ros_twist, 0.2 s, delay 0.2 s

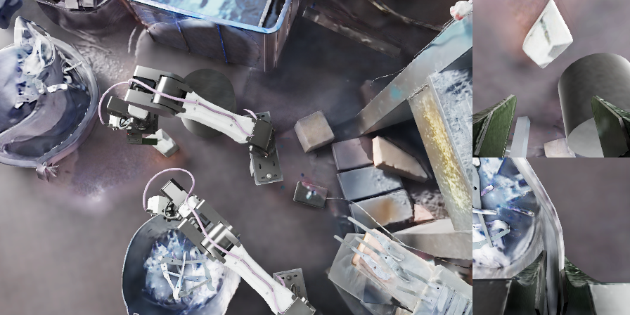R -294 97 149, -42 -4 -91, 20 97 -14, 13. L -343 409 224, -17 5 -98, 19 98 2, 87. Camera -121 0 1571, 3 19 -98, 98 -18 0

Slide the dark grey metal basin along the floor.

right_twist: {linear: {x: 0.000, y: -0.106, z: 0.001}, angular: {x: -0.18, y: -0.03, z: 0.04}}
right_gripper: {position: 0.000}
left_twist: {linear: {x: -0.003, y: 0.002, z: 0.000}, angular: {x: 0.04, y: 0.02, z: -0.02}}
left_gripper: {position: 0.087}
